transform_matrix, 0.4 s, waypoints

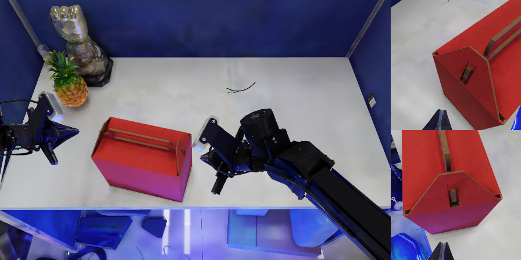R 298 -50 233, 35 67 -66, 88 -47 0, 0. L 392 264 234, 40 -71 -57, -87 -49 0, 0. Camera 4 -4 846, 52 -4 -85, -7 -100 0
right matrix: 0.307 0.883 0.355 0.298 0.579 -0.469 0.667 -0.050 0.755 0.000 -0.655 0.233; gripper: 0.000
left matrix: 0.283 -0.870 0.405 0.392 -0.498 -0.494 -0.713 0.264 0.820 0.000 -0.573 0.234; gripper: 0.000

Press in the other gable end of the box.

right matrix: 0.284 0.891 0.354 0.299 0.569 -0.454 0.685 -0.046 0.771 0.007 -0.636 0.240
left matrix: 0.284 -0.869 0.405 0.392 -0.498 -0.495 -0.712 0.264 0.819 0.001 -0.574 0.234
